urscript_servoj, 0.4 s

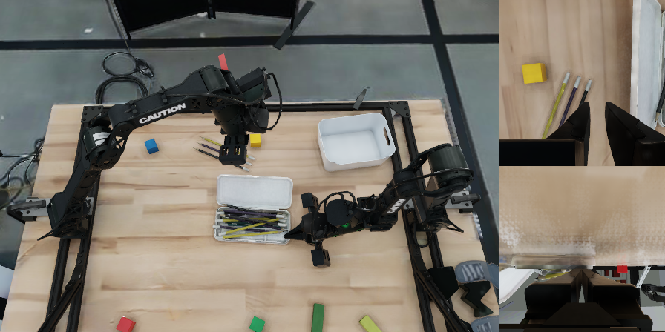R joints 5 106 14 63 1 0, -35 -107 22, -8 87 -49, -100 -9 0, 0. L joints 24 127 128 -77 6 28, 169 10 169, -2 -25 -97, -100 8 0, 11. Camera -302 -3 1035, 42 0 -91, -2 -100 -1
servoj([0.0937, 1.8497, 0.2422, 1.0936, 0.0120, 0.0005]) # right
rq_move(255) # right
servoj([0.4121, 2.2248, 2.2293, -1.3452, 0.1059, 0.4816]) # left
rq_move(219) # left

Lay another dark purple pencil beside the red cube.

servoj([0.0947, 1.8258, 0.2496, 1.0247, 0.0136, 0.0021]) # right
servoj([0.1633, 2.3741, 2.1582, -1.2463, 0.0347, 0.3065]) # left
rq_move(220) # left
